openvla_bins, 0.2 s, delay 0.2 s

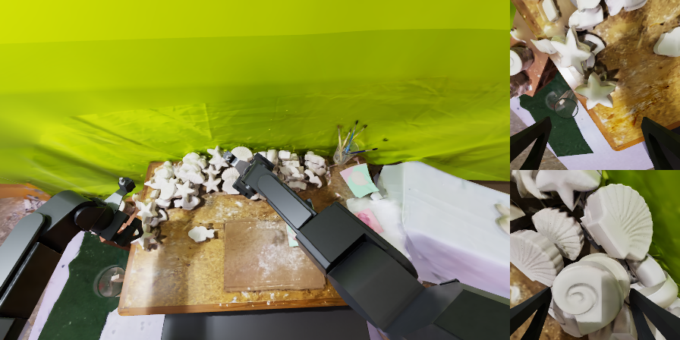R -11 16 740, -11 -2 99, 60 -80 5, 82. L -342 149 600, 9 42 90, 90 36 -26, 92. Base. Camera 727, -1 -50 -87

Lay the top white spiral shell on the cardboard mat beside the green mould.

123 128 126 128 126 126 209 128 128 128 128 128 128 234 128 128 128
